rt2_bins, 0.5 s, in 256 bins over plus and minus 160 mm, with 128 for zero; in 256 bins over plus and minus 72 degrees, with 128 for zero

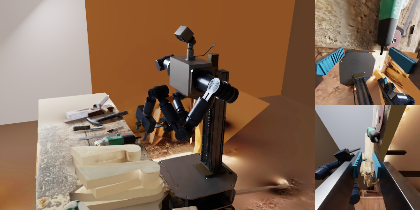R 298 -15 70, 91 42 1, 1 0 -100, 21. L 468 147 109, 14 -34 -93, 16 -92 36, 92. Base. Camera 962 1689 886, -34 -87 -34, -93 36 0

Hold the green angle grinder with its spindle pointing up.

0 128 128 128 128 128 128 199 128 128 128 128 128 128 1 145 120 128
